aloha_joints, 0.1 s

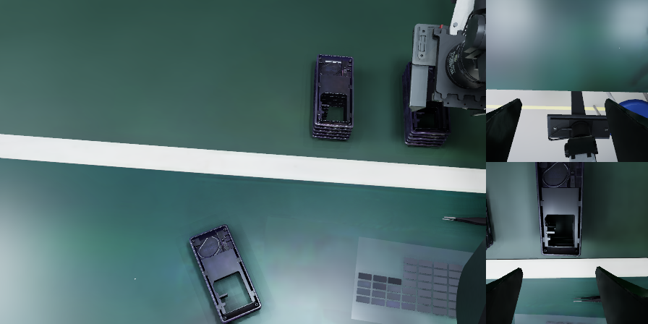R joints -5 130 120 -54 -2 -4, 513 -271 114, 43 0 -90, -1 -100 0, 76. L joints 12 86 110 -88 4 10, 273 280 310, 43 1 -90, 1 -100 -1, 87. Camera 69 -33 809, 44 3 -90, 7 -100 0
[0.208, 1.509, 1.913, -1.537, 0.076, 0.179, 1.00, -0.086, 2.269, 2.091, -0.947, -0.038, -0.071, 0.88]

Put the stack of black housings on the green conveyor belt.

[0.208, 1.509, 1.913, -1.537, 0.076, 0.179, 1.00, -0.087, 2.231, 2.121, -0.960, -0.037, -0.072, 0.88]
